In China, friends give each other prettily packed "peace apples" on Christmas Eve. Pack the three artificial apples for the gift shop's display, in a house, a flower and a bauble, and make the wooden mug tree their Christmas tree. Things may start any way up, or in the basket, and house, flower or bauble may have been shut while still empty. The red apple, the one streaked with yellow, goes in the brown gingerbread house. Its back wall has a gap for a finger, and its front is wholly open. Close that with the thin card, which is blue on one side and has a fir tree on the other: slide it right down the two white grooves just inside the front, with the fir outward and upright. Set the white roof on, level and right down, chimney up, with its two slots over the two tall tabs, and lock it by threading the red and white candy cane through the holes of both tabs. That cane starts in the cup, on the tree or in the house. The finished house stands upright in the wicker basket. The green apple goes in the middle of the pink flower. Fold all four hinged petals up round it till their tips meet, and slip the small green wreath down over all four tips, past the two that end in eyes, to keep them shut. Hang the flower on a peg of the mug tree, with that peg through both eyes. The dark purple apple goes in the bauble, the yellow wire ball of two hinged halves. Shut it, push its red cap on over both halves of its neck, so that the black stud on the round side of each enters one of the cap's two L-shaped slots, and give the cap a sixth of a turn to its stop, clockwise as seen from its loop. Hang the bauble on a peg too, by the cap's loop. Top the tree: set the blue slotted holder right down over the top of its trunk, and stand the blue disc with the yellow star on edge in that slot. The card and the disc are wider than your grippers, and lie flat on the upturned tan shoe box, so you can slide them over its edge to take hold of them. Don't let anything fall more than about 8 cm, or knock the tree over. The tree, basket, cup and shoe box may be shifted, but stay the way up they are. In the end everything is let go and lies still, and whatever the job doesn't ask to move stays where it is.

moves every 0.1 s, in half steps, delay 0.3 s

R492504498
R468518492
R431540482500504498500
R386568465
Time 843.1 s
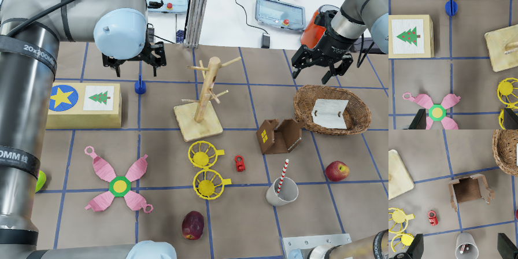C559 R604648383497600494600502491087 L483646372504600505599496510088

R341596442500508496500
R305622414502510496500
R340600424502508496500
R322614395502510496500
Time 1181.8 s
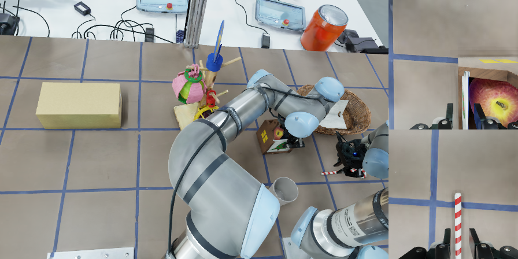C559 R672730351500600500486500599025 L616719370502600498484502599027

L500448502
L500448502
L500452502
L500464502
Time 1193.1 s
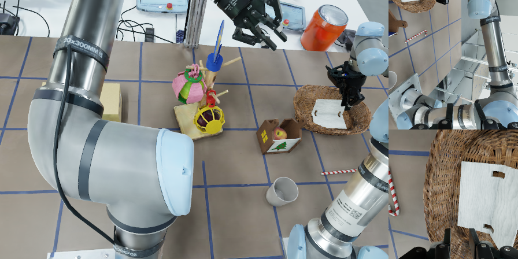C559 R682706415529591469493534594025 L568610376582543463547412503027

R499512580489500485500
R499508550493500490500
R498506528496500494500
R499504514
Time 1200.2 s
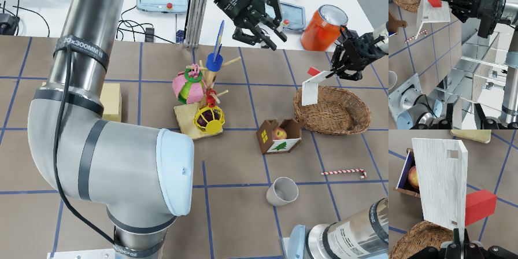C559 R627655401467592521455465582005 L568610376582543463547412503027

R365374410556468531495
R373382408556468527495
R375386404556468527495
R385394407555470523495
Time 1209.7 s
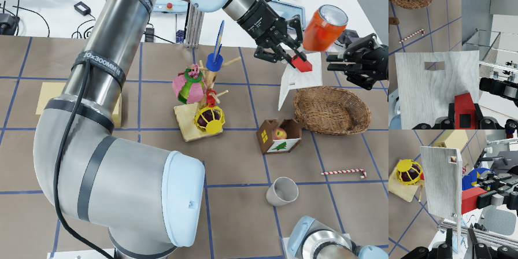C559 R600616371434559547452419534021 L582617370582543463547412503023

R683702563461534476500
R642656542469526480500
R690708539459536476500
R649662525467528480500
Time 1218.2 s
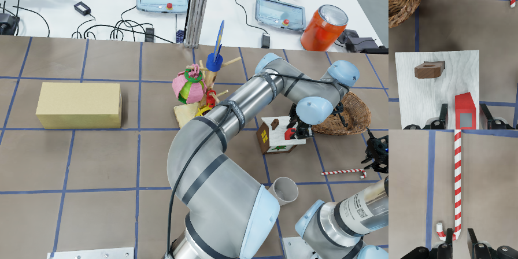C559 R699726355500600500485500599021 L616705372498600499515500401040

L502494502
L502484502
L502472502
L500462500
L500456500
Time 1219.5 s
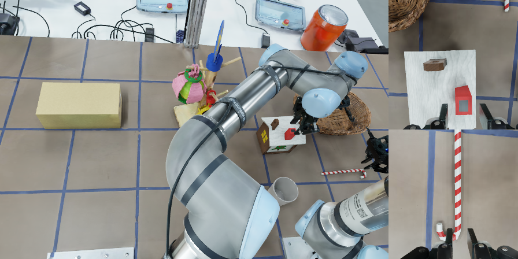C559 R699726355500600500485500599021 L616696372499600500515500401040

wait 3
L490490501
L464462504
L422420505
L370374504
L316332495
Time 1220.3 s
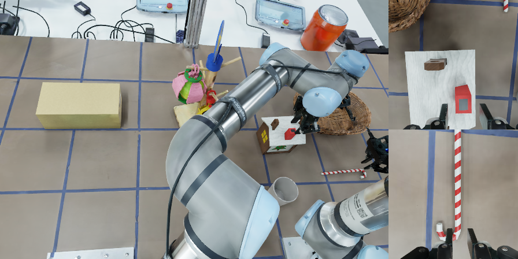C559 R699726355500600500485500599021 L615694372499600500515500401040

L344360493
L309340477
L280328455
L318364457
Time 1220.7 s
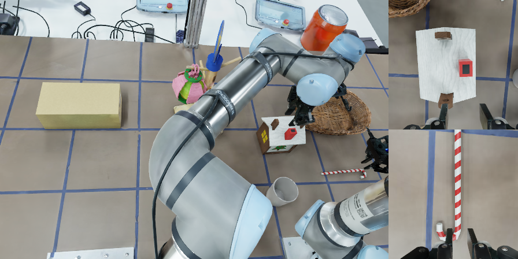C559 R699726355500600500485500599021 L597677372499600500515500401040

L290352433
L273354406500498498500
L316388421
L302390396
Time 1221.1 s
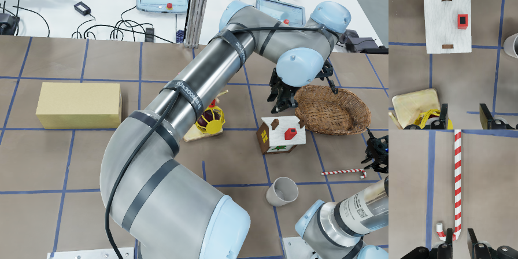C559 R699726355500600500485500599021 L577660368499600500515500401040

L301402378
L298410362
L344436387
L362450390
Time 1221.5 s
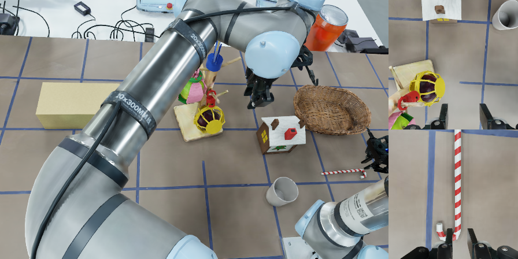C559 R699726355500600500485500599021 L549643355500600500515500401040

L388466401
L413476421
L439486442
L464494466
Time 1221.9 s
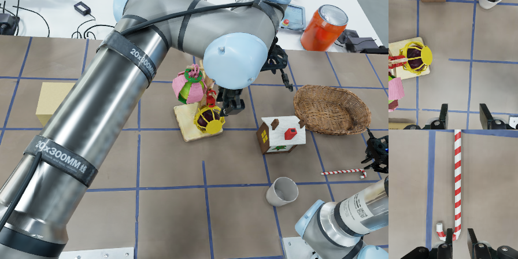C559 R699726355500600500485500599021 L531636341500600500515500401040

L481498481
L490502491
L494502496
L496502498
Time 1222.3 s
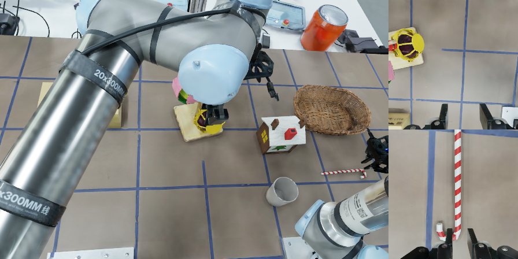C559 R699726355500600500485500599021 L526634336500600500515500401040

L498502500
hold
hold
hold
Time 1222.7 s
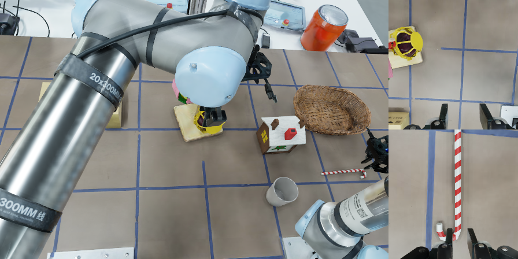C559 R699726355500600500485500599021 L525634336500600500515500401040

R496512500
R490522499
R486532497
R482540497
R484536497
R486538497500500500504
R490538497
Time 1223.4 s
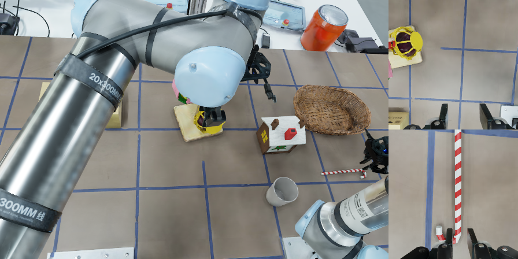C559 R698730355500600500485500599021 L525634336500600500515500401040

R494538500
R496538500
R498536500
R498532500
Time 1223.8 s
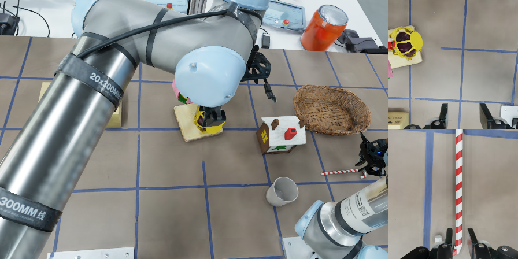C559 R697734354500600500485500599022 L525634336500600500515500401040

R498524500
R498516500
R498510500500500500475
R500504500500500500475
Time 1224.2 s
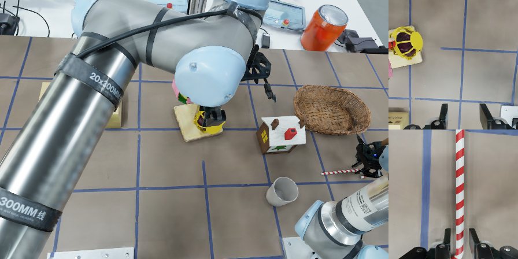C559 R697738354500600500485500599025 L525634336500600500516500401040

R500502500500500500475
hold
R500500500500500500482
R500500500500500500492
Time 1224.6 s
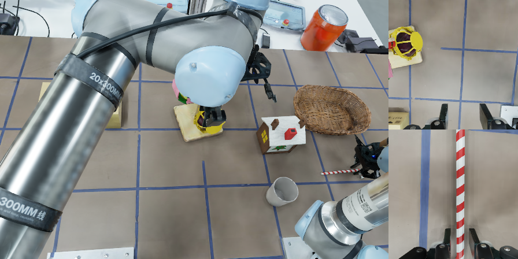C559 R696739354500600500485500599017 L525634336500600500515500401040

R500500500500500500492
R500500500500500500492
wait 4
R500488500
R500476500
R500464500
R502454502
R502450502
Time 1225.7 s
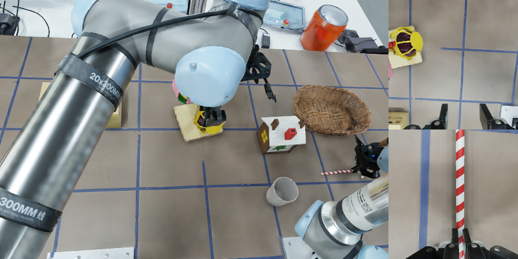C559 R696739354499600500485500599008 L525634336500600500515500401040

R502460502
R502472502
R502482502
R502490500
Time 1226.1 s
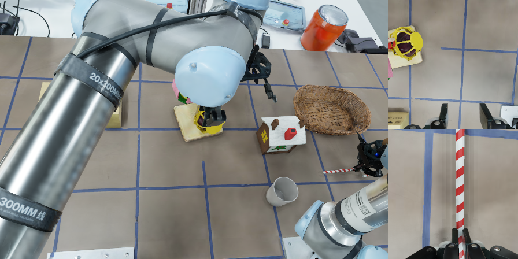C559 R696734354499600500485500599008 L525634336500600500515500401040

R502494500
R502494500
R502496502
hold
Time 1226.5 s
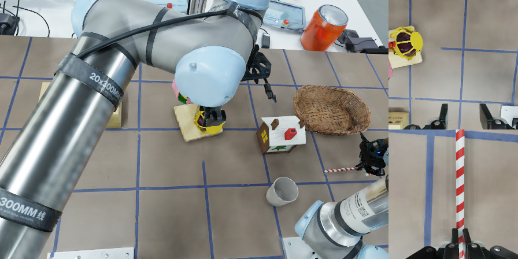C559 R696732354499600500485500599008 L525634336500600500515500401040

hold
hold
hold
hold
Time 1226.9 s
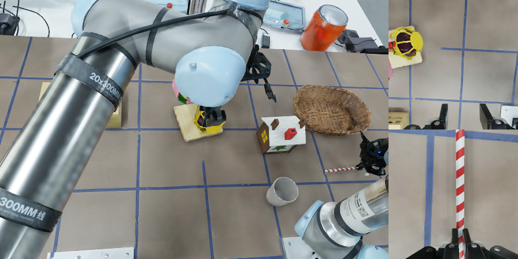C559 R696731355500600500485500599008 L525634336500600500515500401040

R493490518
R476458563
R447410623
R405360677
R413376653
R380352663
R363350650
R370364625
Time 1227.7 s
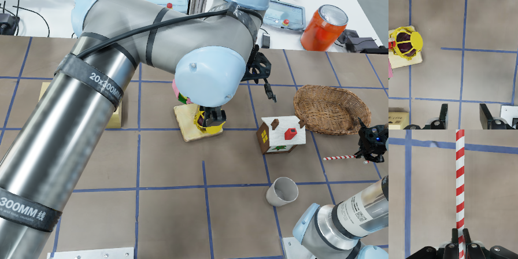C559 R689718372500600501485499599008 L525634336500600500515500401040

R401400588
R435438552
R464468526
R481486513
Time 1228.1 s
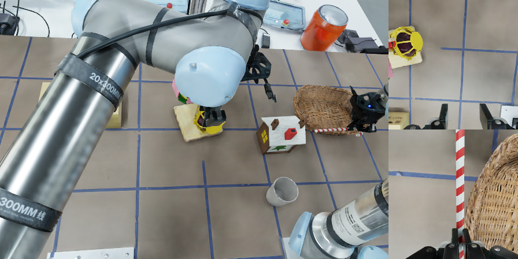C559 R675703387500600501485499599008 L525634336500600500515500401040

R492494506
R496498502
hold
hold
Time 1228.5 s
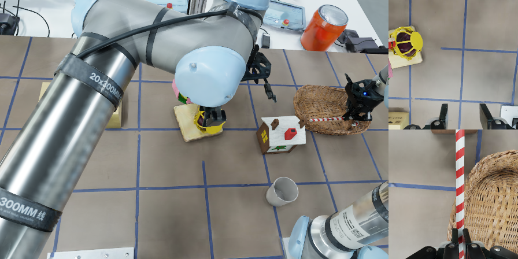C559 R671699390500600501485499599008 L525634336500600500515500401040

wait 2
R494502496
R490502493
R485504491
R483502491
R481500491
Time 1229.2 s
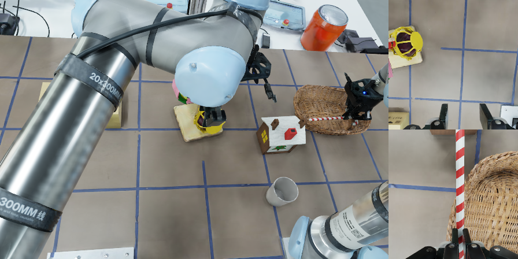C559 R670699390500600500485500599008 L525634336500600500515500401040

R484500493
R488500495
R492500498
R496498498
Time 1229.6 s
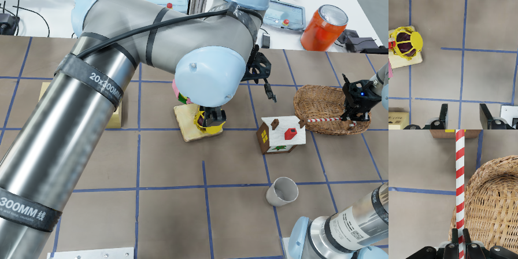C559 R669700389500600500485500599008 L525634336500600500515500401040

hold
R496498498
R494498500
R492500500
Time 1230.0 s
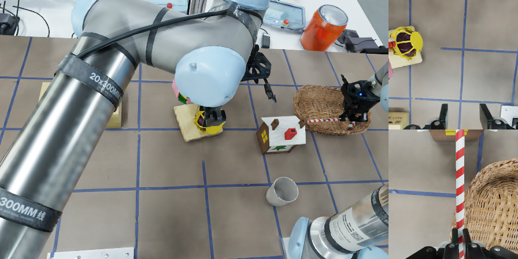C559 R667700388500600500485500599008 L525634336500600500515500401040

R492500500
R492500500
R492500500
R492500500
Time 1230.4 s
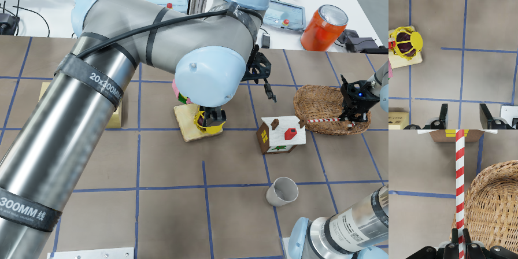C559 R667699388500600500485500599008 L525634336500600500515500401040

R492500500
R494500500
R494500500
R494502498
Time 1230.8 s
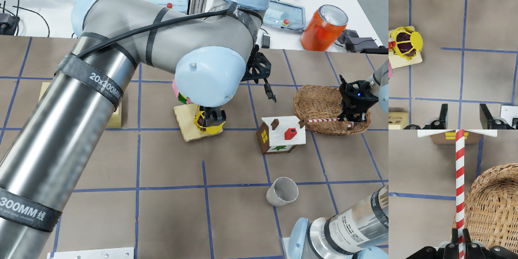C559 R665699388500600500485500599008 L525634336500600500515500401040

R492502498
R492500500
R494500500
R494500500
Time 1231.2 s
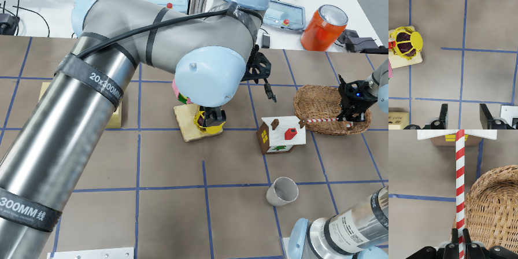C559 R664699388500600500485500599008 L525634336500600500515500401040

R494500500
R494500500
R494500500
hold
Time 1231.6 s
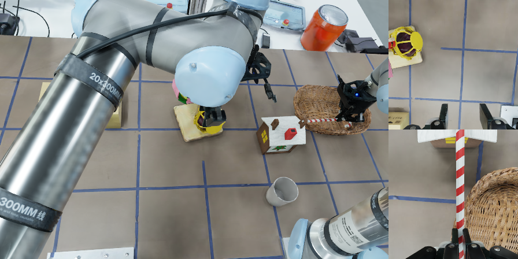C559 R663699388500600500485500599008 L525634336500600500515500401040

hold
hold
hold
hold
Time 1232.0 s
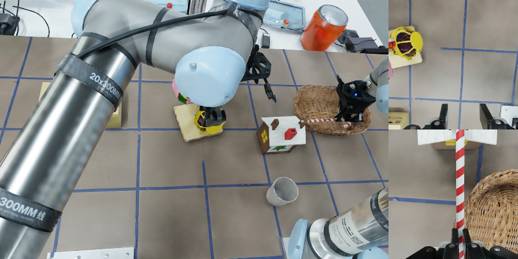C559 R663699388500600500485500599008 L525634336500600500515500401040

R490500497
R478500497
R466500494
R458500492
R454500491500502498492
R452500491
R454500491
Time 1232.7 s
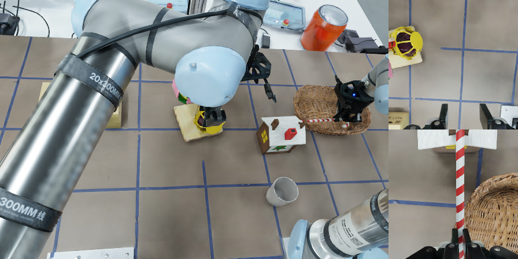C559 R660699387500600500485500599008 L525634336500600500515500401040

R458500494
R460500494
R464500494
R466500494
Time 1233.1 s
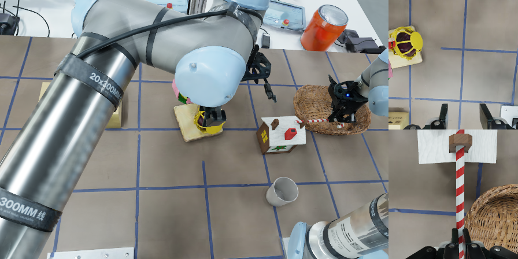C559 R654699386500600500486500599008 L525634336500600500515500401040

R468500494
R472500496
R474500496
R476500497
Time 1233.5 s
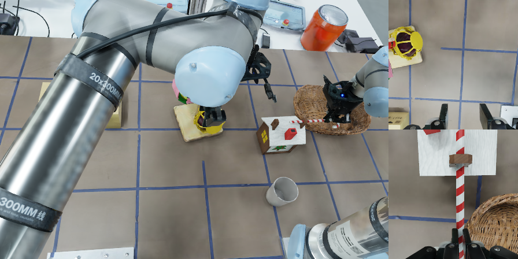C559 R650699385501600500486500599008 L525634336500600500515500401040

R478500497
R480500497
R482500497
R484500497
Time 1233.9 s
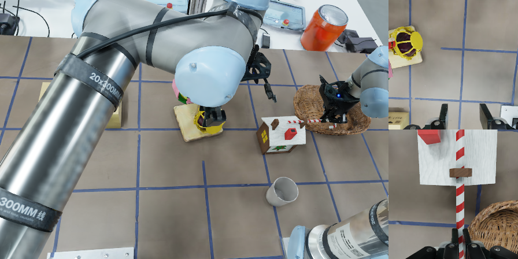C559 R647699385501600500486500599008 L525634336500600500515500401040

R486500497
R488500497
R488500499
R490500499
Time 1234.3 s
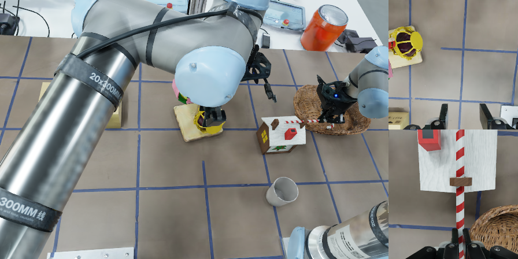C559 R645699385501600500486500599008 L525634336500600500515500401040

R490500499
R492500498
R492500498
R492500498
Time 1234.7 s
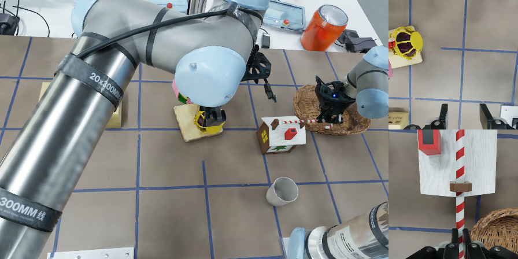C559 R643699385501600500486500599008 L525634336500600500515500401040

R492500498
R492500500
R492500500
R490500499
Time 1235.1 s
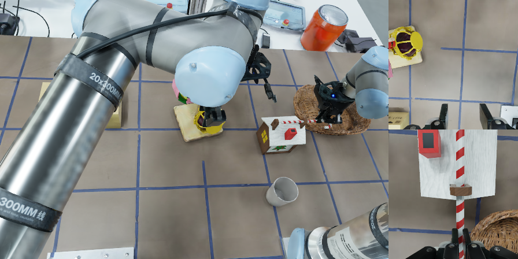C559 R643699384501600500486500599008 L525634336500600500515500401040

R490500499
R492500498
R496500498
hold
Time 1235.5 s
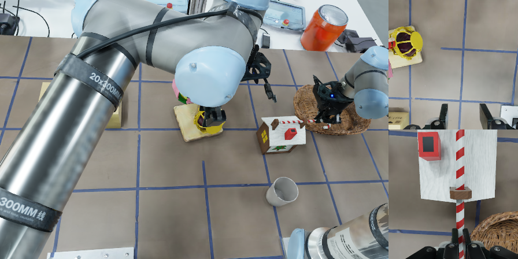C559 R641699384501600500486500599008 L525634336500600500515500401040

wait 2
R496500500
R492500502500498502492
R492500502
R494500502
R490500499
R488500499
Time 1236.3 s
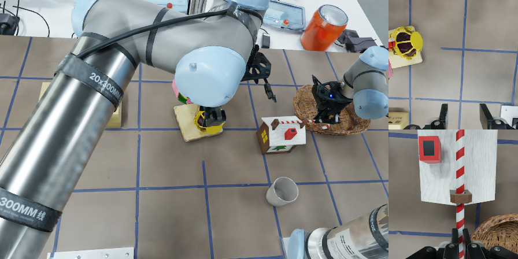C559 R641699384500600500486500599008 L525634336500600500515500401040

R488500499
R486500499
R486500499
R486500499
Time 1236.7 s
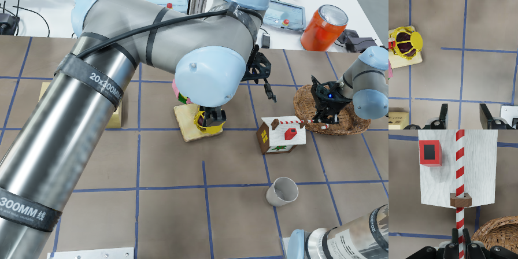C559 R639699384500600500485500599008 L525634336500600500515500401040

R486500497
R486500497
R488500497
R488500497
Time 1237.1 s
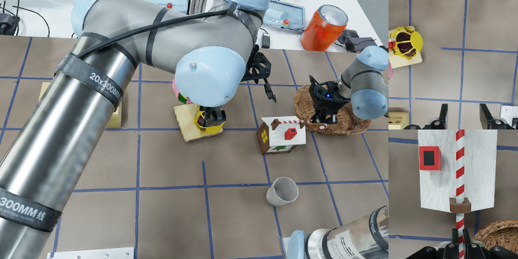C559 R638699384500600500485500599008 L525634336500600500515500401040

R488500497
R490500497
R492500498
R492500500
